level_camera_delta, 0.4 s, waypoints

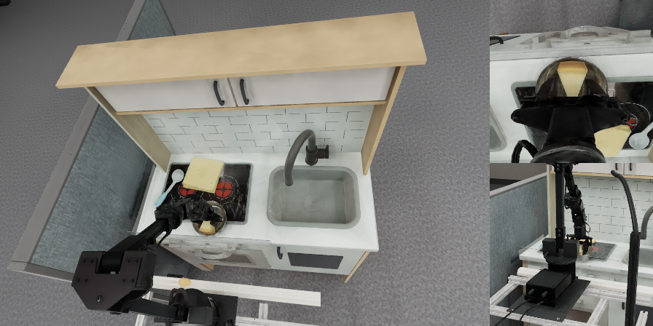R -241 728 258, 2 99 10, -99 0 16, 40. Camera 828, -16 85 50, 98 19 0

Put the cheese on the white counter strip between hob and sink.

R499504499500501501486
